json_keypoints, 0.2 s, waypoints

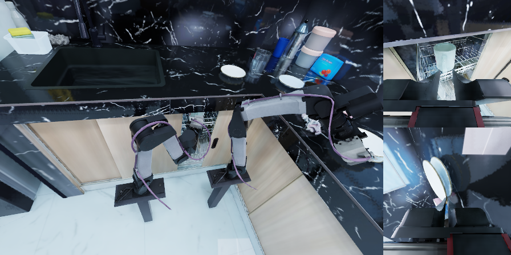R -106 -513 50, -29 -77 -57, 21 53 -82, 4. L 249 -79 -187, 91 -38 16, -39 -92 -1, 33. Camera -331 150 416, 65 -24 -72, -22 -97 11
{"right": {"points": [-71.0, -421.1, 118.3, -108.7, -519.8, 60.2, -103.8, -507.0, 40.3]}, "left": {"points": [139.6, -32.7, -206.0, 238.4, -103.3, -187.0, 259.0, -54.1, -186.3]}}

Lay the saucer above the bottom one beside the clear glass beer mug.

{"right": {"points": [-71.4, -422.1, 117.4, -110.9, -524.8, 65.7, -103.0, -504.6, 33.9]}, "left": {"points": [139.5, -32.9, -205.9, 238.4, -103.6, -186.9, 259.2, -53.7, -186.3]}}
